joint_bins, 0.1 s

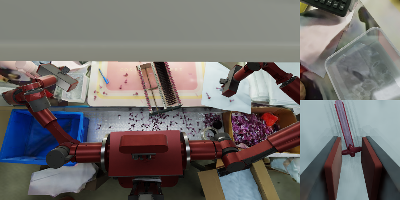R joints 52 44 -37 -98 123 90 -24, 380 -470 181, 0 0 -100, 90 -43 0, 17. L joints -18 51 -40 -121 -93 120 -40, 448 413 279, 58 -2 -81, -50 -80 -34, 92. Torso joints 386. Base. Camera 65 -20 1036, 28 -1 -96, -2 -100 0

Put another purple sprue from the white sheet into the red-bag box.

129 128 129 129 129 130 127 12 128 128 128 128 128 128 128 254 128 128 128 128
